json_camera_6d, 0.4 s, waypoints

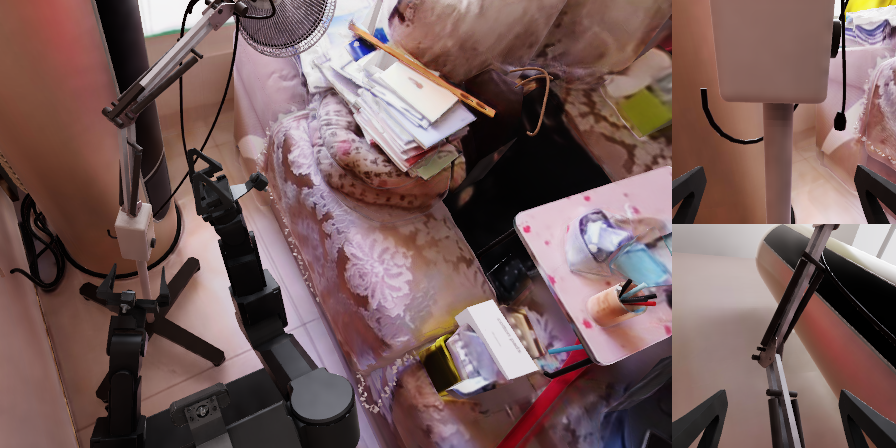R -253 -105 858, -22 -65 -73, -33 -66 68, 75. L -446 105 1072, -1 -92 39, 96 9 25, 99. Camera 1596, 21 -46 -86
{"right": {"position": [-0.253, -0.105, 0.858], "rotation": [0.918, -0.391, 0.069, -0.331, -0.655, 0.679], "gripper": 0.075}, "left": {"position": [-0.446, 0.105, 1.072], "rotation": [0.265, -0.376, -0.888, 0.964, 0.091, 0.249], "gripper": 0.099}}

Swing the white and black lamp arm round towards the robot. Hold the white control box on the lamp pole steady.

{"right": {"position": [-0.279, -0.162, 0.793], "rotation": [0.671, -0.638, 0.377, -0.712, -0.415, 0.566], "gripper": 0.076}, "left": {"position": [-0.446, 0.105, 1.072], "rotation": [0.266, -0.375, -0.888, 0.964, 0.091, 0.250], "gripper": 0.099}}
